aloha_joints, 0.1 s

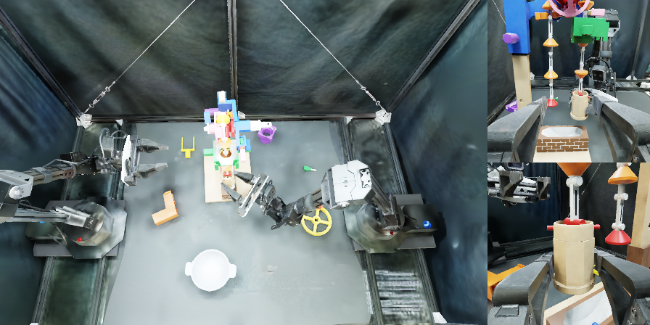R joints -3 34 37 29 -89 -9, 119 23 138, 50 83 26, 85 -52 0, 39. L joints 71 -15 70 67 -87 -35, 148 205 243, 3 -98 19, -100 -2 5, 48. Camera -251 -6 1043, 43 -2 -90, -2 -100 2
[1.235, -0.256, 1.226, 1.168, -1.517, -0.608, 0.79, -0.045, 0.587, 0.654, 0.500, -1.556, -0.160, 0.64]

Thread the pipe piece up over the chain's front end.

[1.235, -0.256, 1.226, 1.168, -1.517, -0.608, 0.80, -0.048, 0.490, 0.675, 0.501, -1.491, -0.204, 0.44]
